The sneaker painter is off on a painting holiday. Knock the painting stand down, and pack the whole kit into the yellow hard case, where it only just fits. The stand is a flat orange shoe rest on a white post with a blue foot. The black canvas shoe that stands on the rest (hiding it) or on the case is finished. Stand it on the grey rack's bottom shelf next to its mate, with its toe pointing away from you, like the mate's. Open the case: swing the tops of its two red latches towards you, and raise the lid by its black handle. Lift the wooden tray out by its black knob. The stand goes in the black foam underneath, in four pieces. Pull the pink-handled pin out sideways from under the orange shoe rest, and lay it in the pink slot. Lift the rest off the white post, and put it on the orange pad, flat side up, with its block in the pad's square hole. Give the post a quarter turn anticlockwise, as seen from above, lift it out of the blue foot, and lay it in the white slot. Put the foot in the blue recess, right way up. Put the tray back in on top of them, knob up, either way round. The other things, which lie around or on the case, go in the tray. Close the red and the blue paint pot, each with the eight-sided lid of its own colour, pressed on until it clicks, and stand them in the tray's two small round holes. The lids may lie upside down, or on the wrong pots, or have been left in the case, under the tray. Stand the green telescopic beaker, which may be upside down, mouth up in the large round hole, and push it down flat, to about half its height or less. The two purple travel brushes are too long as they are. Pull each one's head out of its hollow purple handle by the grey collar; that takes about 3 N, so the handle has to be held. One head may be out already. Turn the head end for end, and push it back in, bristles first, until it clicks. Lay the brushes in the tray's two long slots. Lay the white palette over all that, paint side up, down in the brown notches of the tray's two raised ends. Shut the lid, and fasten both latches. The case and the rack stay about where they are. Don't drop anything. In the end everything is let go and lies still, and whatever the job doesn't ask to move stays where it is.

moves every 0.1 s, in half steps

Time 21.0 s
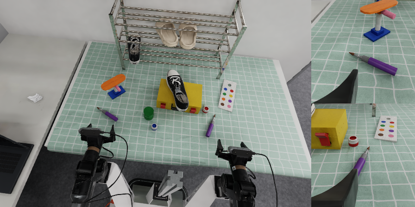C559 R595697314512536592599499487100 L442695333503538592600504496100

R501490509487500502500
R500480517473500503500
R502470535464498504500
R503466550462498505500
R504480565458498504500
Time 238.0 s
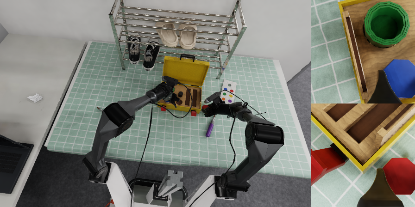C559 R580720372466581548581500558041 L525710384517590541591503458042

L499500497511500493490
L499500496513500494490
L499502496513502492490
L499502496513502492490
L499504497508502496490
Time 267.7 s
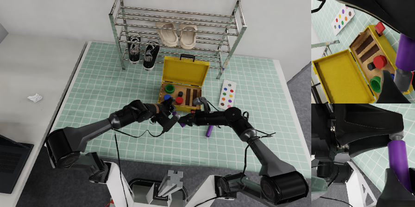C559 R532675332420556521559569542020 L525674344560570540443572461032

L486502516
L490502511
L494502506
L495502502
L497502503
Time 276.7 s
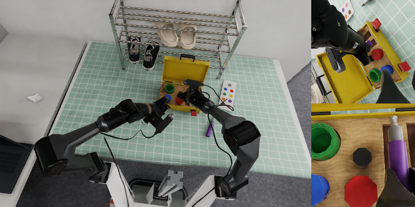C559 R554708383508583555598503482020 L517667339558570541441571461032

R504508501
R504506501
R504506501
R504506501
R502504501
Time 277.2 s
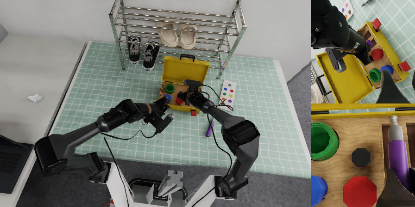C559 R555709383508583555598502482020 L517667339558570541441571461032

hold
hold
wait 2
R502508501498500499490
R502514501496498499490
R503520499
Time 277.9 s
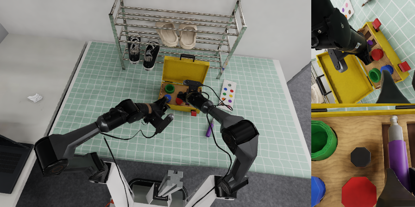C559 R555709383509584554598501482020 L517667339558570541441571461032

R501520498494498498490
R499520497494496500490
R499522497494496498490
R499514497
R500508500
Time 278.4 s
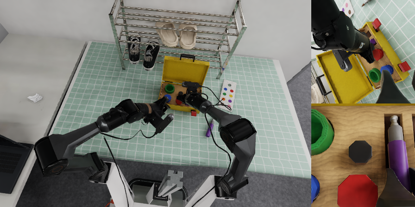C559 R555713382510585551599498483020 L517667339558570541441571461032

R501504504
R503502510503500503490
R504502512
R505502515505500504490
R504502512
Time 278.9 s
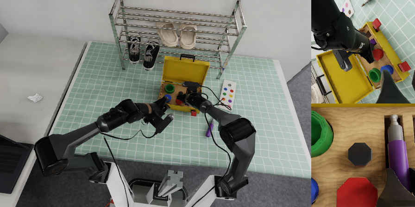C559 R555714383510585552599499483020 L517667339558570541441571461032

R503502510
R500502506508500503490
R499504504513498500490
R499506504515498501490
R499506502515498501490
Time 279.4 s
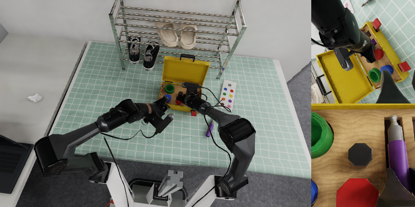C559 R555714384511582556599499483020 L517667339558570541441571461032

R499504502512498502490
R499502504508498503490
hold
hold
hold
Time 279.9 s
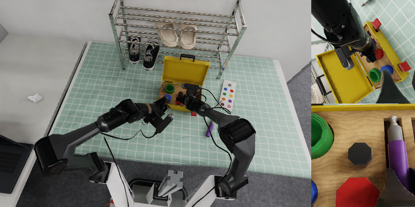C559 R555715384511580559598499482020 L517667339558570541441571461032

hold
hold
hold
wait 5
R499502502500498500514
R501502503500498500507
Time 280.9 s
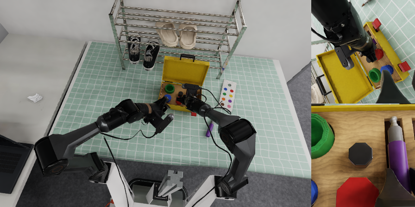C559 R555715384510580559599500483022 L517667339558570541441571461032

R499502502500498500505
R499504497
R501504496
R501504496
R501502496
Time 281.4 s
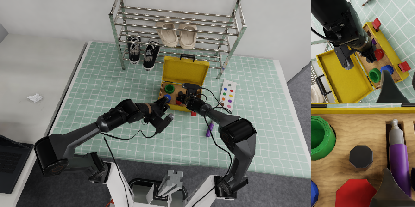C559 R555714385509579560599500485027 L517667339558570541441571461032

R500480494502502501500
R500456494505502504500
R513432471506506506500
R527416444506510508500
R542438426501516509500
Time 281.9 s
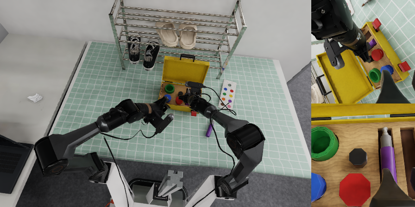C559 R557705380508578563598505482027 L517667339558570541441571461032

R550466420499518508500
R552486419497520508500
R550502420494520506508
R550508420494518506508
R549514422492518504500
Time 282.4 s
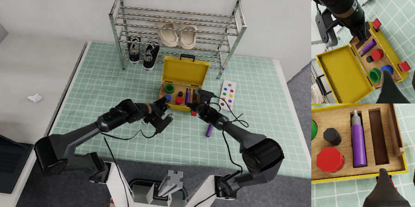C559 R566703364511580559596507473035 L517667339558570541441571461032

R549524422490518503500
R550530425489518502500
R550534425489518502500
R547536428489518500500
R543534435489518500500
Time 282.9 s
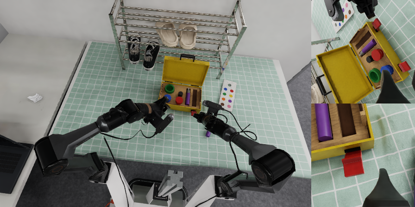C559 R574710349515584552593506463035 L517667339558570541441571461032

R537530443490516499500
R531524454492512497500
R527518465494510498500
R523514472494508498500
R520512475494508498500
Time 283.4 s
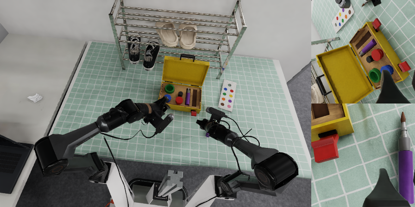C559 R578714342518587546591503458035 L517667339558570541441571461032

R519510477496508499500
R519510477496508499500
R518510479496508499500
R518510481496506499500
R518510481496506499500
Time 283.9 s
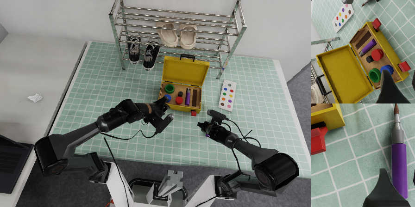C559 R580717339520588543590501457035 L517667339558570541441571461032

R514506484496506499500
R510502489498506499500
R509500493
R509500493
R509500493
R509500493
R509500493
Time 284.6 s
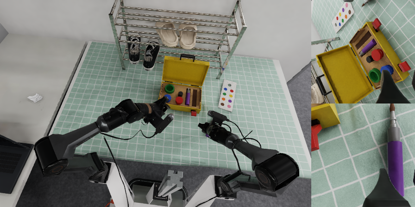C559 R581717338521588542590500455035 L517667339558570541441571461032

R506500496
R503500497
hold
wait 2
R501514503
R502526505
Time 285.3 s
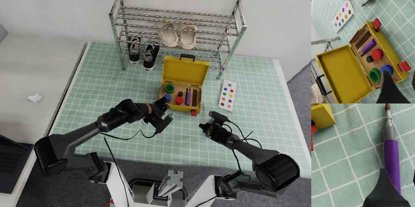C559 R582718337522588541588500453035 L517667339558570541441571461032

R501532509
R499530510
R494522511502494501500
R495520509
R495520509
